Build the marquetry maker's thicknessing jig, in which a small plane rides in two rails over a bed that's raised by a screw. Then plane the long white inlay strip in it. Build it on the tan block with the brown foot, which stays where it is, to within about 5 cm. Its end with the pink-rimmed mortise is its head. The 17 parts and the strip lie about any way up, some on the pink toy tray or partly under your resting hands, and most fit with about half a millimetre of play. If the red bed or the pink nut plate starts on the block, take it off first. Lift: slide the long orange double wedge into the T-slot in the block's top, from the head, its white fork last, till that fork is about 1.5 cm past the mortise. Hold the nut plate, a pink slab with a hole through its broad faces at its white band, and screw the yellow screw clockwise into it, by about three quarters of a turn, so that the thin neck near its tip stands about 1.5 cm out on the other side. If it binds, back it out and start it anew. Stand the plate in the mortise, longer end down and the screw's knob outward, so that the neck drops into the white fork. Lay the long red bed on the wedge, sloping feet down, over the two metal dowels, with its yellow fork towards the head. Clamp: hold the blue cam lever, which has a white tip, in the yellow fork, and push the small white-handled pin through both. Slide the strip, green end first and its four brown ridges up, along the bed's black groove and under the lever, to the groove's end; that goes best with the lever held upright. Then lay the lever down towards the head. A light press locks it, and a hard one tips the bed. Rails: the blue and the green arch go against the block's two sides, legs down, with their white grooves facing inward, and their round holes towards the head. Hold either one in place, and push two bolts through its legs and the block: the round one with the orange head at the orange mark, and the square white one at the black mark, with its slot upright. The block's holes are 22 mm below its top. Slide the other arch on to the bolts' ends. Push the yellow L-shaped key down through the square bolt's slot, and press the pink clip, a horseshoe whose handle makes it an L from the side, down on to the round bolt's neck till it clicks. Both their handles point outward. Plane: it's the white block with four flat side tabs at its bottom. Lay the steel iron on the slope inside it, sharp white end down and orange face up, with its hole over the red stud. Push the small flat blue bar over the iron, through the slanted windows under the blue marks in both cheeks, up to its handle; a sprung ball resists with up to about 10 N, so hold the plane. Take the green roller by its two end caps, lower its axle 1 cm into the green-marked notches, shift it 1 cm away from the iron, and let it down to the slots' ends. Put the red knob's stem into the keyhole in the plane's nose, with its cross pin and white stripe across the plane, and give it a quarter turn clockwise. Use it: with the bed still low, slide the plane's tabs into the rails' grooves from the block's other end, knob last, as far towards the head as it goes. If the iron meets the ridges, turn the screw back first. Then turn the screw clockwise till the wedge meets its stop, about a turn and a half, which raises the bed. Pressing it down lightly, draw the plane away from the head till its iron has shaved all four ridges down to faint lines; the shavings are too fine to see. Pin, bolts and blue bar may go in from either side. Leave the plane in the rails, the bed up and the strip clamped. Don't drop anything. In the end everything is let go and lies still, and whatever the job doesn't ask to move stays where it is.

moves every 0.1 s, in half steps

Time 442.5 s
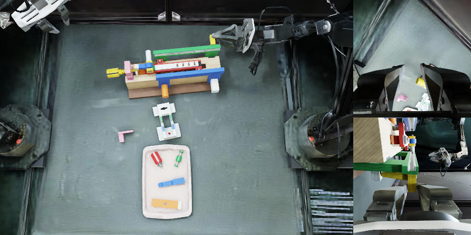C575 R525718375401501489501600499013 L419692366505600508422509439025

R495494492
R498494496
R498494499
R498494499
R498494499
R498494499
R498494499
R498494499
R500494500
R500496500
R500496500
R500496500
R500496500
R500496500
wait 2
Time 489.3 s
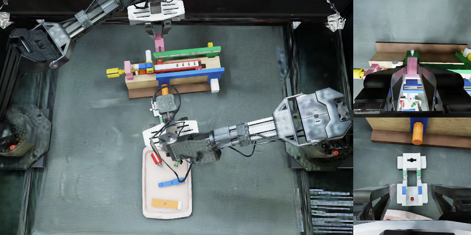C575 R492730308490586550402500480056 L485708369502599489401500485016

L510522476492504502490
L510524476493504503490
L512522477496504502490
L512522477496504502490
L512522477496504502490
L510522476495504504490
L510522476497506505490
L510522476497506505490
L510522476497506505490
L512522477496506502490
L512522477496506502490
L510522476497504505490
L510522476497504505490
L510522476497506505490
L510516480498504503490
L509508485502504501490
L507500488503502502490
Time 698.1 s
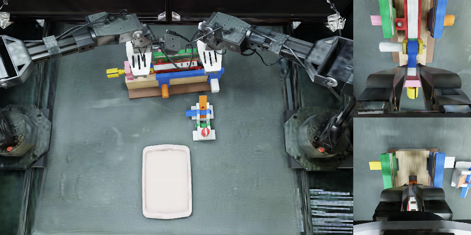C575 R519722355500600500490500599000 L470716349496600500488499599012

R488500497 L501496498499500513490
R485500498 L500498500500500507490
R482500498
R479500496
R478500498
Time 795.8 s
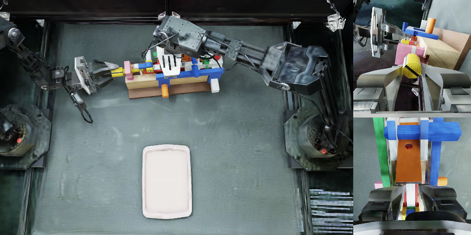C575 R491720351501600500489501599020 L455723348599500513497402520025

R497484505
R497486505
R497490505
R495490504
R495490504
R495490504
R495490504
R497490505
R497492505
R497492505
R497492505
R497492505
R497492505
R496492507
R494494510502500504500
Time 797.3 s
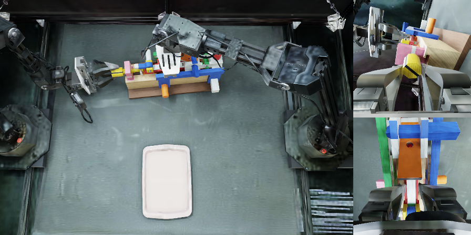C575 R490719351500600500489500599020 L455723348599500513497402520025

R498498508
R499498506
R501500506
R501500506
R501500506
R503500507
R503500507
R503500507
R503500507
R503500507
R502500504
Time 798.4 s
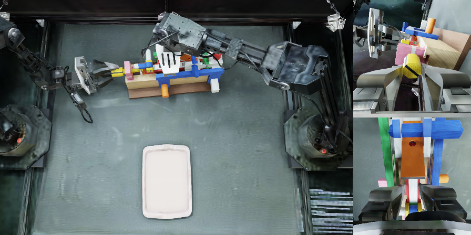C575 R490719352499600500490500599020 L455723348599500513497402520025

hold
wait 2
R501500498500500500505
R502502497499500497505
R505506496
R503506495
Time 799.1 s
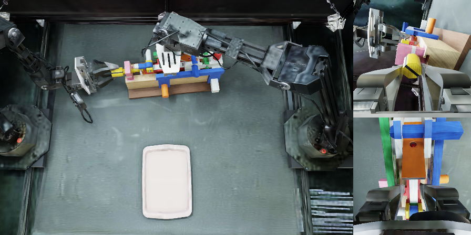C575 R490718352499600500490500599024 L455723348599500513497402520025

R503508495
R501506494
R501504494
R501504494
R501504494
R501504494
R502504497
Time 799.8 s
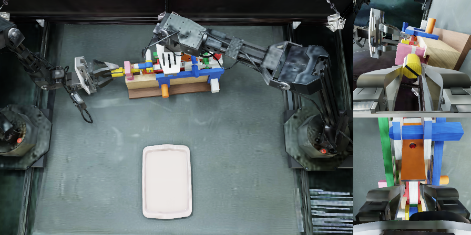C575 R491719352500600500490500599024 L455723348599500513497402520025

hold
hold
R498504499
R498508499
R499512497
R499514497
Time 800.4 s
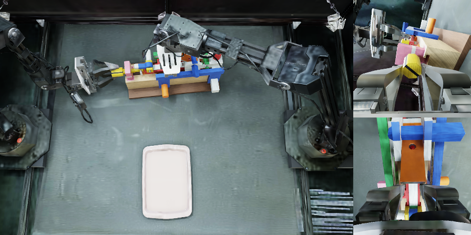C575 R491720352500600500490500599024 L455723348599500513497402520025

R499510497
R498506499
R499506497
R499506497
R499506497
R499506497
R499506497
R499506497
R499506497
R498504499
R499504497
R499504497
R499506497
R499506497
R499506497
R499504497
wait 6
R497502501498500499495
R494502499498500499495
R493504500
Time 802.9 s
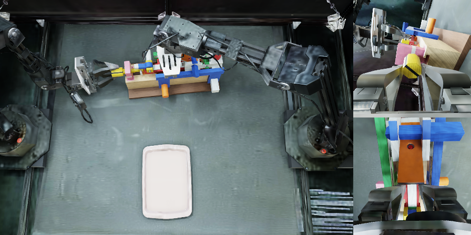C575 R491721351500600500490500599021 L455723348599500513497402520025

R493506503
R493504503
R495504504
R495506504
R496506502
R496506502
R498506503
R496506502
R496506502
R498506503
R496506502
R498506503
R496506502
R498506503
R498504503
R501500503
R501500503500500500479
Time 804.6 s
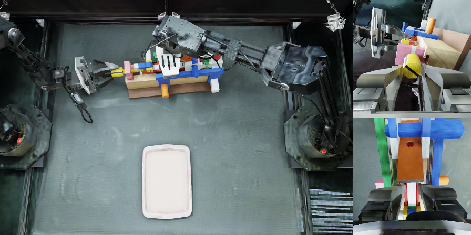C575 R490720351500600500490500599017 L455723348599500513497402520025

R501500503500500500479
R500502504500500500486
R501502503500500500487
R501502503500500500487
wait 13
R498502503
R496502502
R492502502
R492502502
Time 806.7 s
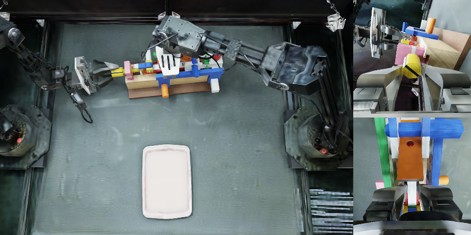C575 R490720351500600500490500599014 L455723348599500513497402520025

R490502501
R488502500
R487502502
R489504503
R490502501
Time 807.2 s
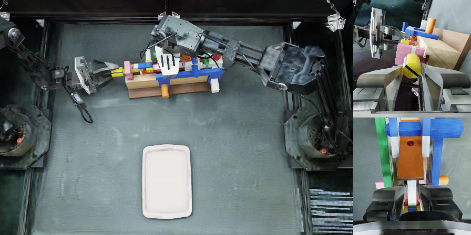C575 R490720351501600500490500599013 L455723348599500513497402520025

R490504501
R489502503
R489502503
R490504501
R490504501
R489502503
R490504501
R490504501
R490504501
R490504501
R492504502
R496504502
R499502502
R502500504
R505502503
R510502504
R510502504
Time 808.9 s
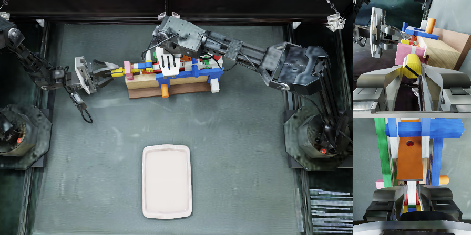C575 R490720351499600501490499599013 L455723348599500513497402520025

R507500504
R507500504
R507502504
R507502504
R507502504
R507500504
R507500504
R505500503
R505500503
R505500503
R508502502
R508502502
R506500501
R505502503
R505502503
R505502503
R505502503
R505502503499500497514
R505502503499500497509
R505500503499500497507
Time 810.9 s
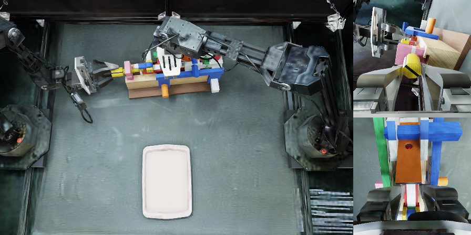C575 R491720351500600500490500599022 L455723348599500513497402520025

hold
R500500504
R496500502
R497480505
R497460505
R490442505500500504483
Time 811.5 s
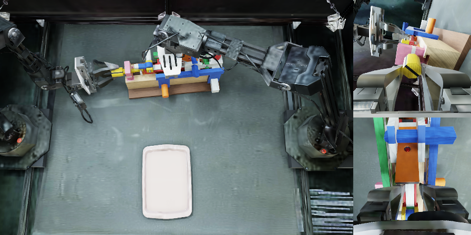C575 R492718350502600499490501599018 L455723348599500513497402520025

R483432504500500507483
R461446502501500514492
R442460502501500522500
R429478501500500526500
R427488497500500526500
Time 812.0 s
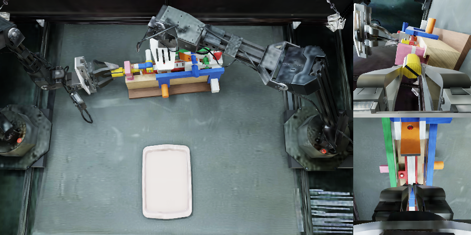C575 R484711350492600498490501599001 L455723348599500513497402520025

R445490497500500519500
R452492494499500516500
R454490495501500514500
R454490495501500514500
R460490496501500514500
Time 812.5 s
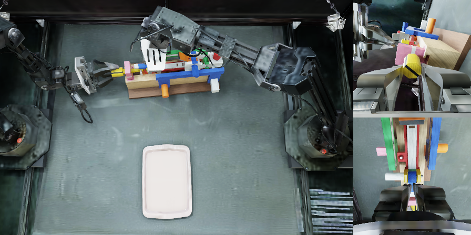C575 R475711349483598497489501599001 L455723348599500513497402520025

R467490496500500512500
R473492498501502510500
R473494498501500510500
R472496497501500510500
R473496498501500510500
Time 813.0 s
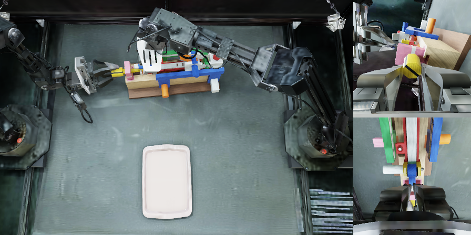C575 R472712349478598497489501599001 L455723348599500513497402520025

R474496496502500508500
R478492498500500507500
R482490498
R488490500
R490490501
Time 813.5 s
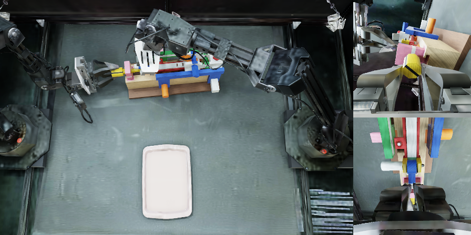C575 R470712349476597496489501599001 L455723348599500513497402520025

R490490501
R490490501
R490490501
R490490501
R490488501
R490490501
R490488501
R490490501
R490488501
R490490501
R490488501
R490490501
R490490501
R490490501
R490490501
R490490501
R493492500
R496494500
R497496498
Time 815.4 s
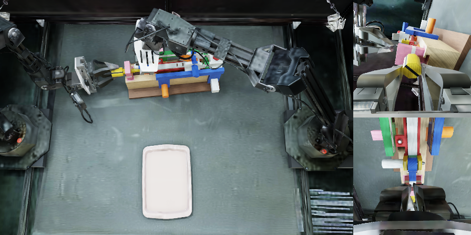C575 R469712349475597497489501599001 L455723348599500513497402520025

R497496498
R497502498
R497506498
R498512499
R501516498
R504520498
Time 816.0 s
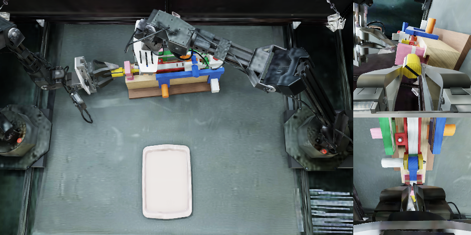C575 R468713349474597497490500599001 L455723348599500513497402520025

R504522498
R501520498
R501518498
R504516498
R504514498
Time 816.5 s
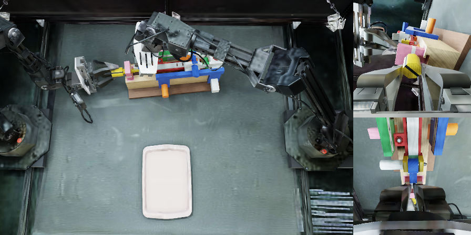C575 R468714349473596497490500600001 L455723348599500513497402520025

R505512496
R505510496
R505512496
R507512497
R507512497
R507512497
R507512497
R507512497
R504510498
R504510498
R504510498
R505510496 L500500496501502498518
R505508496 L500500496502502501518
R504510498 L501500498503502499515
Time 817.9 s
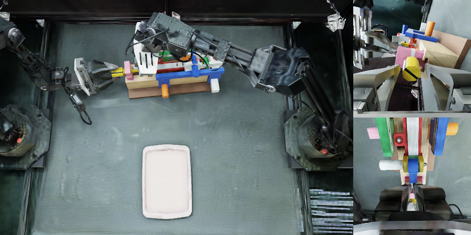C575 R468715349473596497490500600001 L455723347599500511498402521041

R504508498 L500502507
R504506498 L501500510
R504508498 L500500512
R504508498 L500502512
R504488498 L478502510
R504466498 L457502509
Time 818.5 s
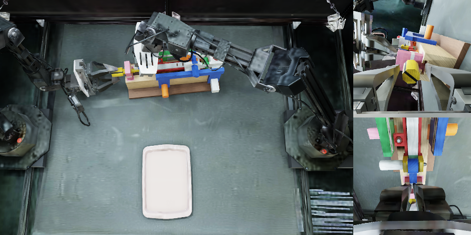C575 R468714349474597497490501599001 L453722345600500509498402520041

R509448501501498498505 L448500512501492506500
R507434507503498499505 L448500515500490512500
R525432525507492500500 L466500517499488521500
R543436541511488502500 L476502523499486525500
R544438546510490504500 L484504526500486523500
